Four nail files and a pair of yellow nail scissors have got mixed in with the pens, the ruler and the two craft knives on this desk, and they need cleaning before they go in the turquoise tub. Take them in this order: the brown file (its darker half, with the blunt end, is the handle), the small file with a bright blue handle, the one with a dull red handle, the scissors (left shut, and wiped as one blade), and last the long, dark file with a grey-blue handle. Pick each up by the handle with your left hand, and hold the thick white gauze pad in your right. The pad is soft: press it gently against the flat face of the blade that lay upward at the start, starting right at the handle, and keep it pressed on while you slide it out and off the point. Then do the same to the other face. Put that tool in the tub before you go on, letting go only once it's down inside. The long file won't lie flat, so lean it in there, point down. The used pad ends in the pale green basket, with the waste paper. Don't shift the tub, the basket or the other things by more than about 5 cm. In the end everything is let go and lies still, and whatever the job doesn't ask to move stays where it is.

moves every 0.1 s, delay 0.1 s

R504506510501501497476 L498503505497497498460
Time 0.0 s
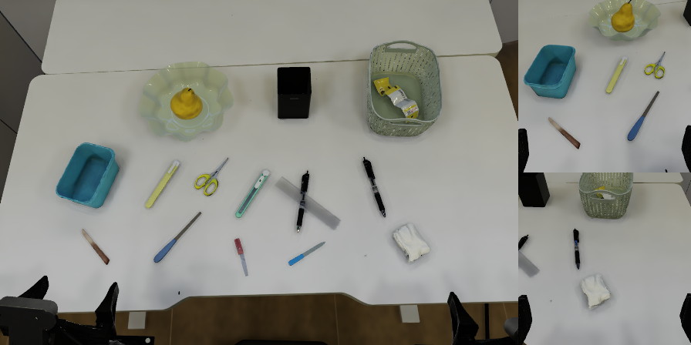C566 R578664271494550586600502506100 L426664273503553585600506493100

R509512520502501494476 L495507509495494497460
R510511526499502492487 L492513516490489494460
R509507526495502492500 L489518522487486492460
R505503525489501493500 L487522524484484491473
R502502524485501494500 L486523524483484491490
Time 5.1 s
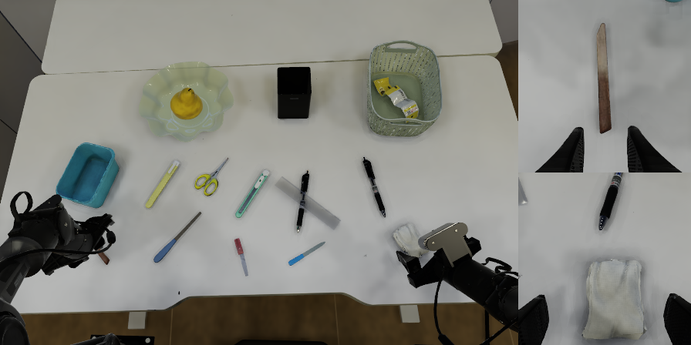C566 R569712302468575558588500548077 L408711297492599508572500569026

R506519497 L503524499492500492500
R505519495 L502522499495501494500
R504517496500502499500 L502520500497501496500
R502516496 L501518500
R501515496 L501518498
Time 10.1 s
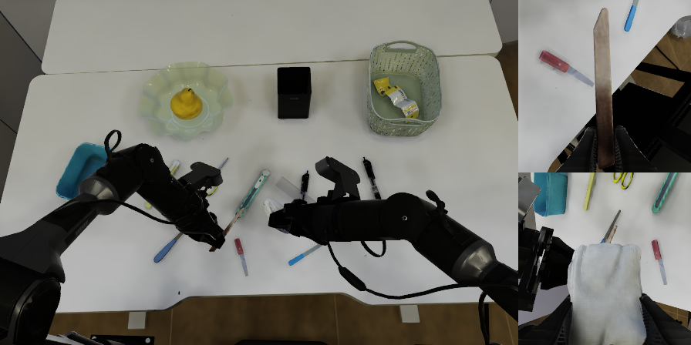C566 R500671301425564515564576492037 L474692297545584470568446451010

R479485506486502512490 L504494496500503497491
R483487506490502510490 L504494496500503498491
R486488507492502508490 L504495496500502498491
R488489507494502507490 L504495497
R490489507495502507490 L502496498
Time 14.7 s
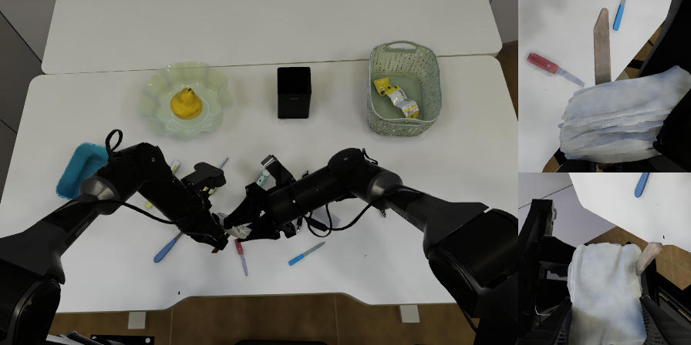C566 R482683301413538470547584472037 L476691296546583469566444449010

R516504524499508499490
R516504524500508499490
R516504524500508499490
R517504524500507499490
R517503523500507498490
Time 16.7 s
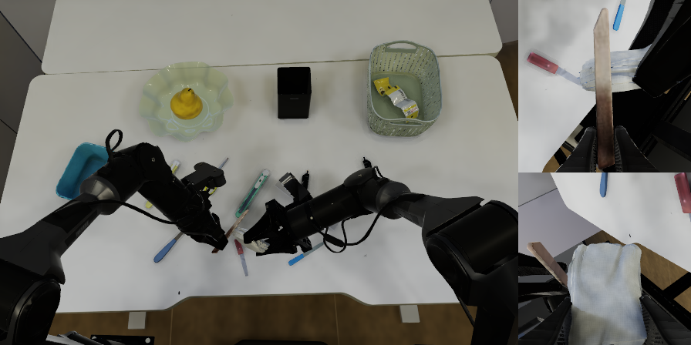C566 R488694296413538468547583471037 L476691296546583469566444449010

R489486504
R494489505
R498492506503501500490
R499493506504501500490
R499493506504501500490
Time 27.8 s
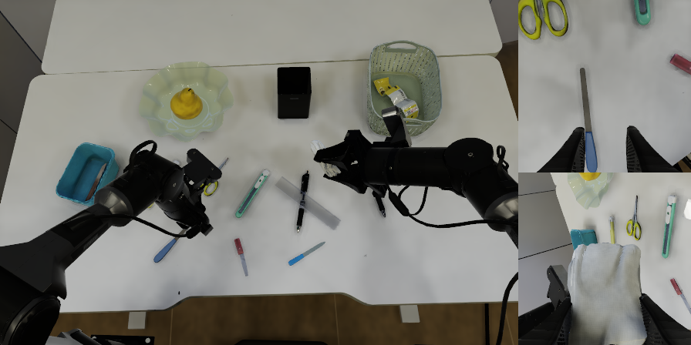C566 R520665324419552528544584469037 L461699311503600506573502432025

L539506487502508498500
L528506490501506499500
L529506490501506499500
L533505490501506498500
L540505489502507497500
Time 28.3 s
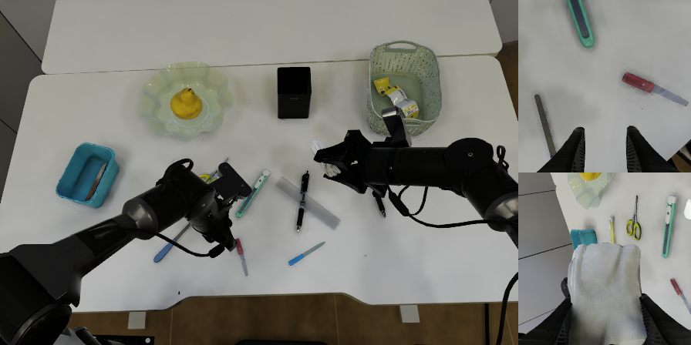C566 R520665324419552528544584469037 L474701305505600506565501424025

L531503494502505497500
L532503494502505497500
L536504493502505497500
L542504490502505496500
L532503494502504496500
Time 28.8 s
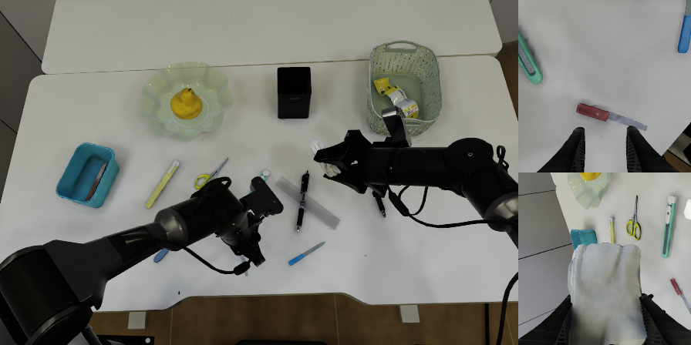C566 R520665324419552528544584469037 L488704300509599507559501419025

L531503494502503496500
L531503494502503496500
L532503493502503496500
L528502495502502497500
L519501498502501498500
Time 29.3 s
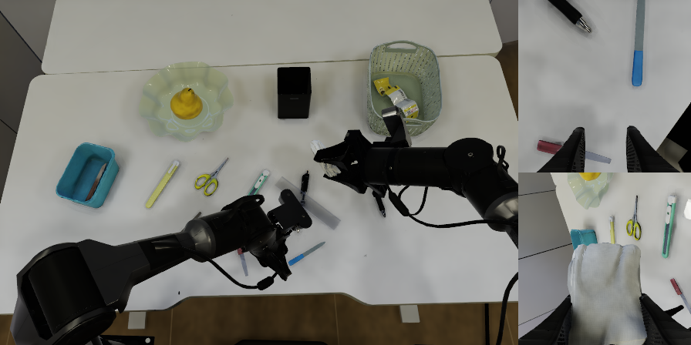C566 R520665324419552528544584469037 L500706297513599508555500416025

L516501499501501498500
L514500499
L514500499501501497500
L513500499501501497500
L513500499
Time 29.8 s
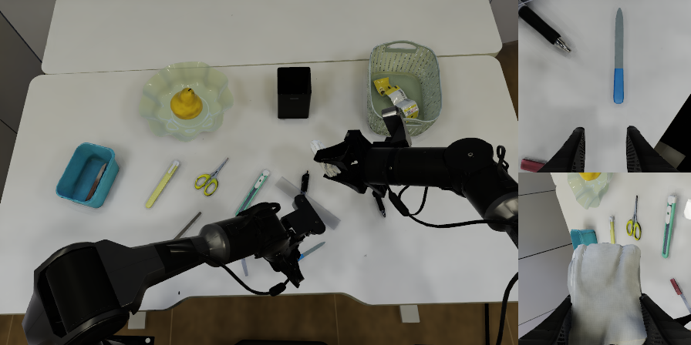C566 R520665324419552528544584469037 L504707295514599509553500415025

L513500499
L512500499
L510499500
L507499501
L505498501
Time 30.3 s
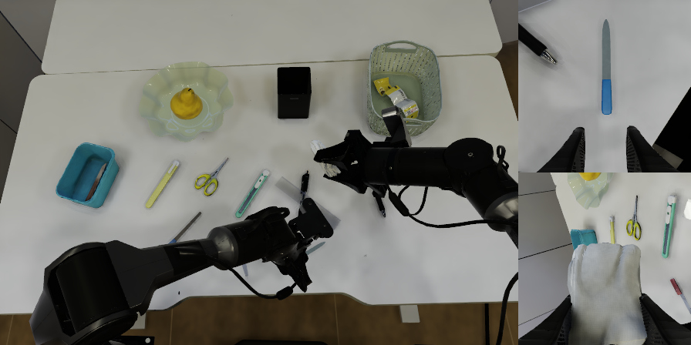C566 R520665324419552528544584469037 L508707294515599509553500415025

L503498501
L503498501
L503498502
L503498502
L503499501
L502499501
hold
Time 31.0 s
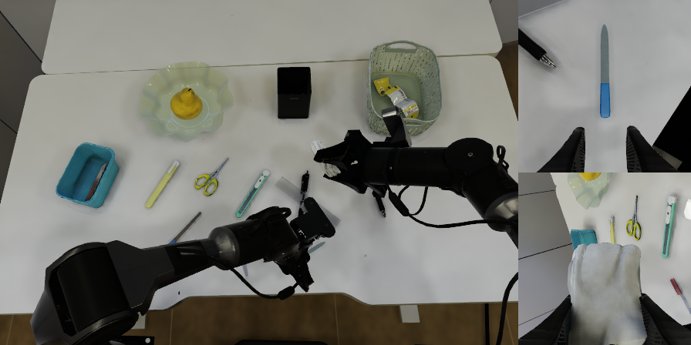C566 R520665324419552528544584469037 L508707295515598509553500415025

hold
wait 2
L500513500499501502500
L499525499497501505500
L499531499496501506500
L498530499496501506500
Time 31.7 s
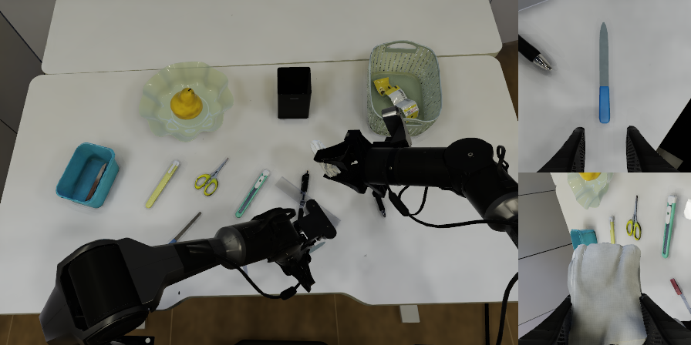C566 R520665324419552528544584469037 L508713294511599507553500415025

L499525500497500503500
L499521501
L498518500499500501500
L496517499499500502500
L494512498498500503493
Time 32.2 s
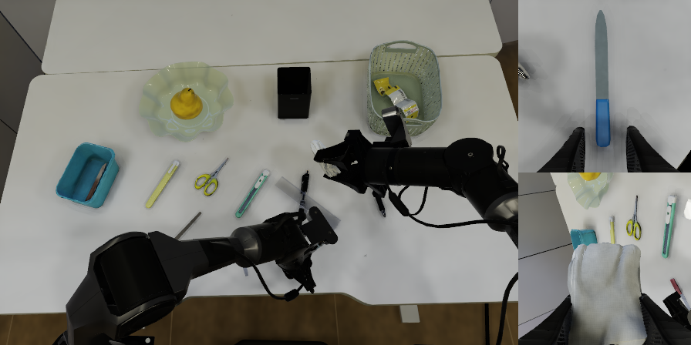C566 R520665324419552528544584469037 L509722294509599505552500415025

L494507498499500502493
L494504499499500502488
L494504499499500502491
L494504499499500502492
L494504499499500502495
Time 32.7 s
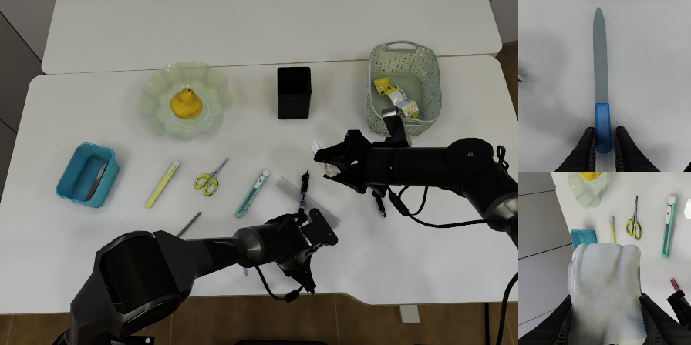C566 R520665324419552528544584469037 L509722294508600505552500415008

L494504499
L494504499
L495504498
L496489498499500501493
L496475499499500500493
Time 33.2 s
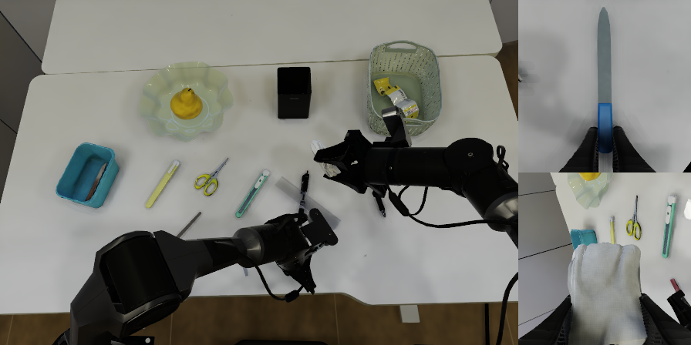C566 R520665324419552528544584469037 L509722294508600505552500415007

L488465500496498498494
L483457502493496495494
L481456502490495493494
L476460500488493491494
L472464499486492490494
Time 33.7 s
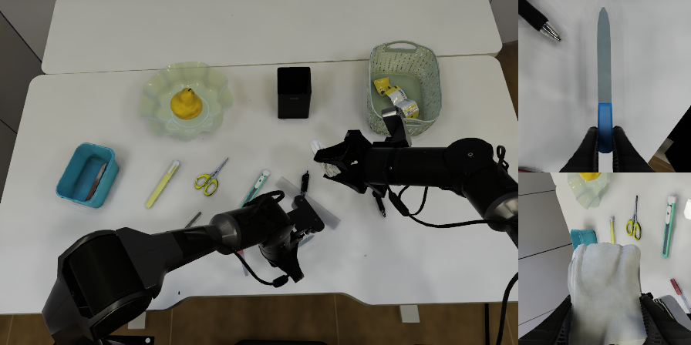C566 R520665324419552528544584469037 L500710295511599495557490418007

L477471499488493491494
R490501493498497501490 L477472499488492488494
R479501485497495502490 L475470499488491486494
R480501486497496502490 L482475499491493487494
R475500482497495503490 L484476500493493487494
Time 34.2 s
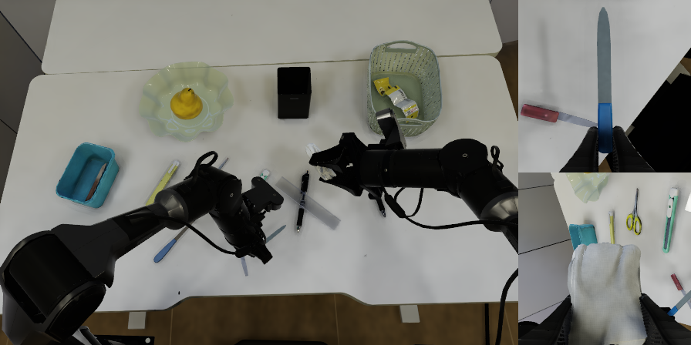C566 R516666322418552524545584469037 L487701296524595479565468431007

R470501480496495503490 L485476500494492486494
R469501479496495503490 L485476500495492487494
R467502477495494503490 L486477501496492487494
R467502477495494503490 L488478501497493487494
R468502478495494503490 L490480500498493488494
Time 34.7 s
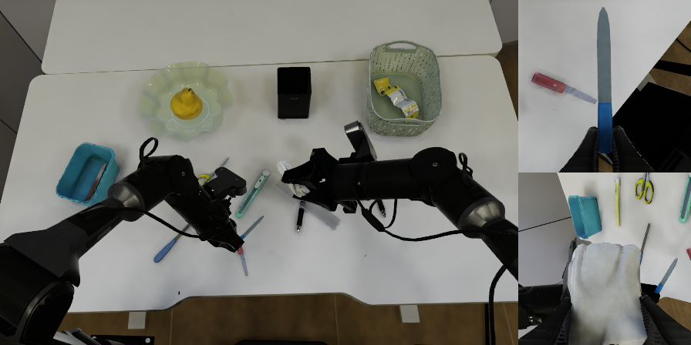C566 R504666313415551514545584470037 L479696297540588475567453442007

R472501481496496503490 L494482500499494490494
R476499485496497503490 L497484501500496492494
R480498488497497502490 L499486501500497493494
R483498491498498502490 L500487501501498494494
R486497493499498502490 L501488500501498495494
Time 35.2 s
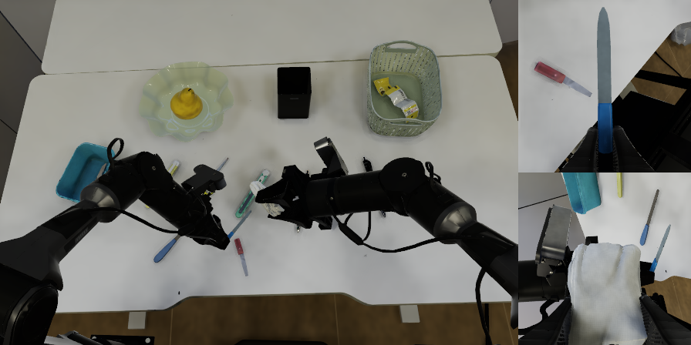C566 R495668306413550506546583468037 L476693297549584475567446449007

R490496497 L502489500501499496494
R491496498 L503490500501500496494
R491496498499499502490 L504490500502500497494
R490496496 L504491500502500497494
R490495496 L504491501502500497494
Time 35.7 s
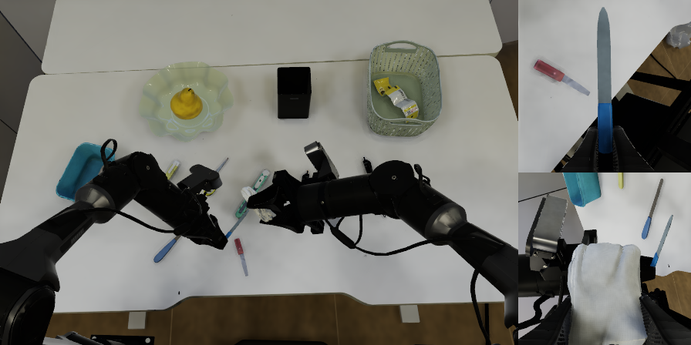C566 R492668305413549504546583468037 L476692297550583476567445449007

R490495495499499502490 L503493501
R492495498 L502495501
R495495500 L501497501
R496495501 L501498501
R497496500
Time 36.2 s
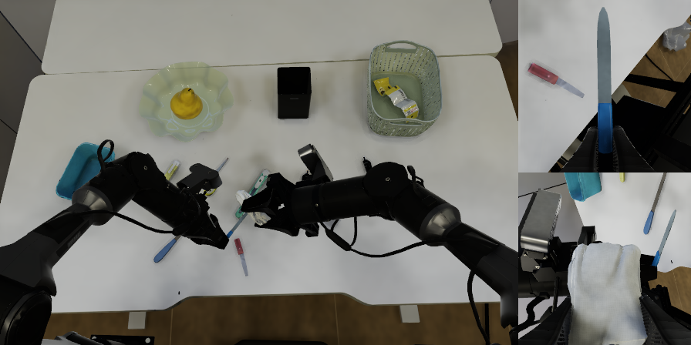C566 R490668304413549503546583468037 L476691297552582477565444449007

R497496500
R497496500
R497496500
R498497501
hold
hold
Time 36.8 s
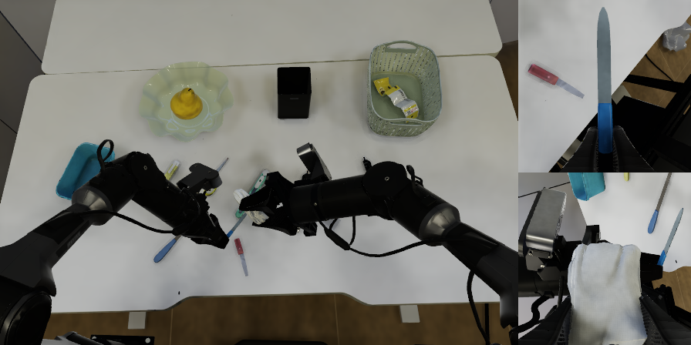C566 R489667304412548503545584468037 L476690297552582477565444449007

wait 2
R492513498497493502490
R484525497495487504490
R485524496495487504490
R489519493496487504490
R491514492497488504490
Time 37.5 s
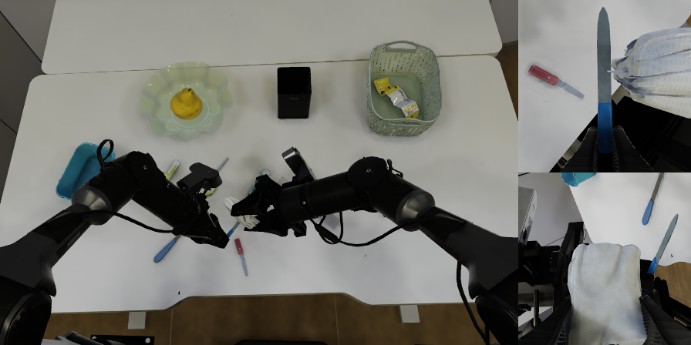C566 R484676303412546490546583468037 L476690297552582477565444449007

R491515491497487505490
R491517491496487505490
R495515491496488504490
R499513490497489504490
R502506493498492503490
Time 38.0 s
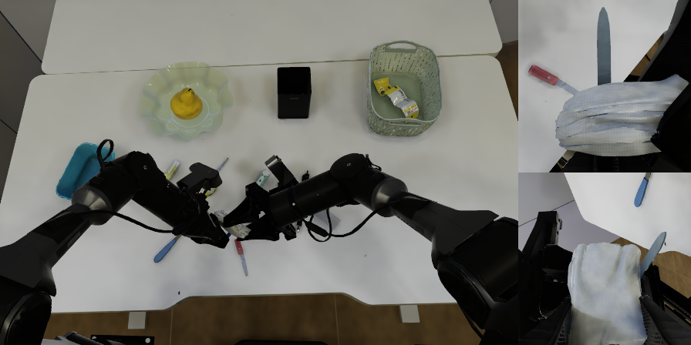C566 R481683300412540474547583470037 L476690297552582477565444449007

R503502495499495502490
R504502497
R504502497
R504502497
R504502497
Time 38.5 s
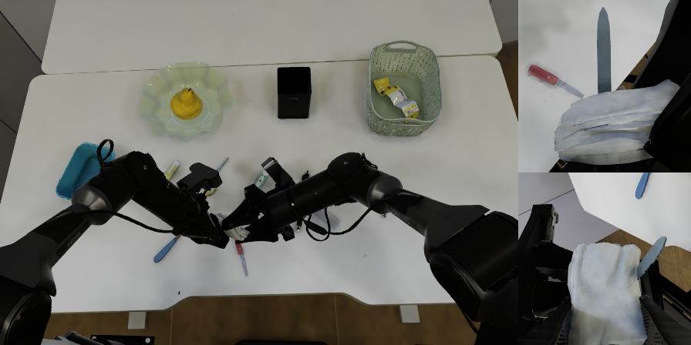C566 R480683300412538471546584471037 L476690297552582477565444449007

R504502497
R503502498
R502502498
R502502498
R503503503500501499490
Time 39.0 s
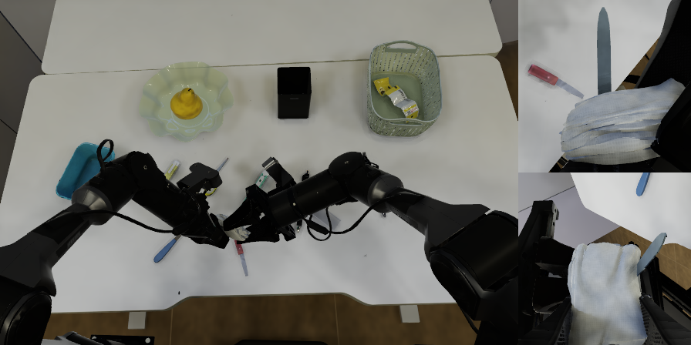C566 R481683300412538470546584471037 L476690297552582477565444449007

R505504507500502499490
R509504513499504499490
R511505517499506499490
R513505520500507499490
R514505521500507499490
R514505521500507498490
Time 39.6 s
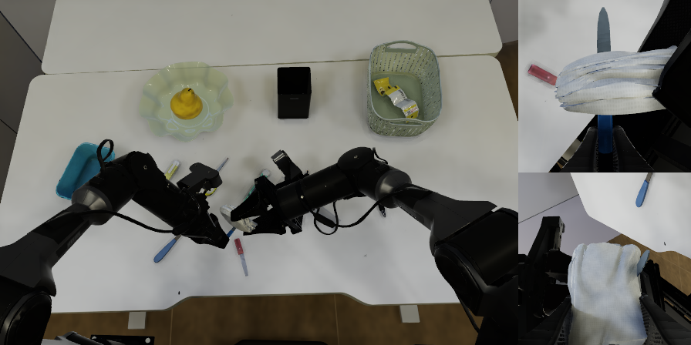C566 R485683305411537475544584469037 L476690297552582477565444449007

R514505520499507498490
R514505520499507498490
R515504520499507499490
R517508518499507499490
R519513515500507498490
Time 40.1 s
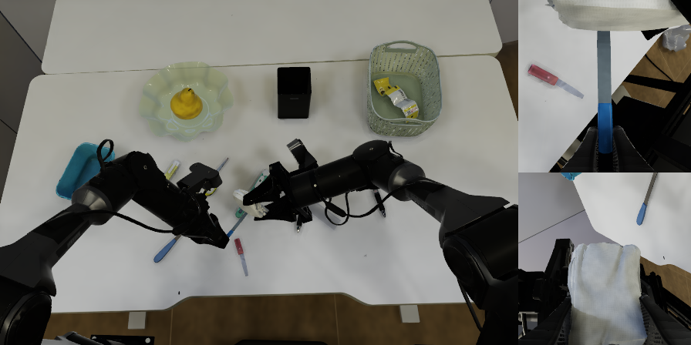C566 R490683312409537482541584465037 L476690297552582477565444449007

R518524502500504498490
R516530493
R512527491
R499518484501498501490
R488509479502495501490
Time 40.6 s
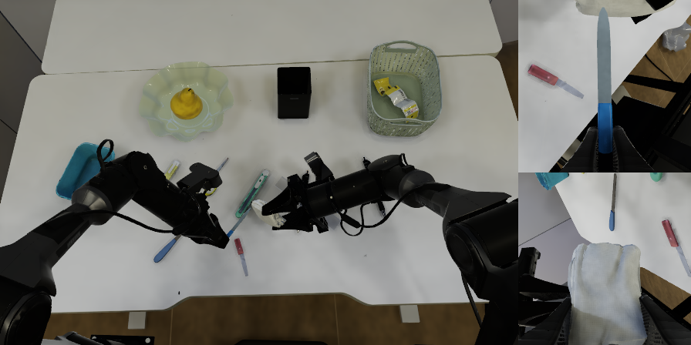C566 R497694308410539481543583464037 L476690297552582477565444449007

R486504482501496501490
R482500481501495501490
R482497484501496501490
R482496485501496501490
R484496488501497501490
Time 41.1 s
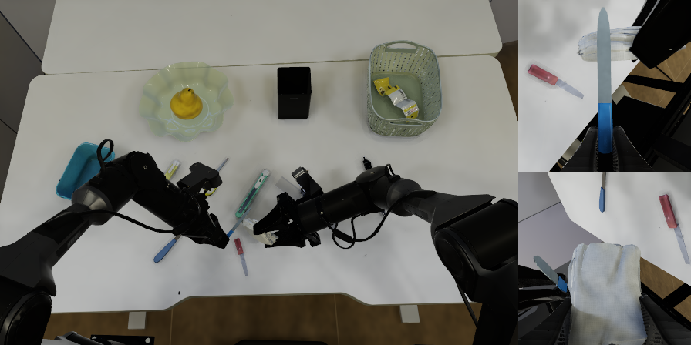C566 R492695300412539473546583469037 L476690297552582477565444449007

R486496492
R485489496501499501490
R482483497501499501490
R485484500
R490487502
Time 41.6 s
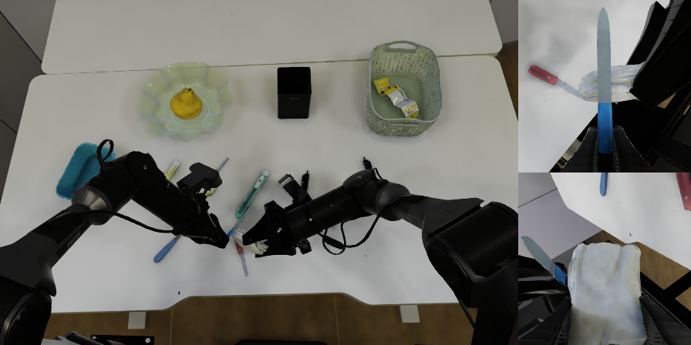C566 R487694296413538469547583470037 L476690297552582477565444449007

R494490503
R495491504
R495491504
R495491504
R496493503
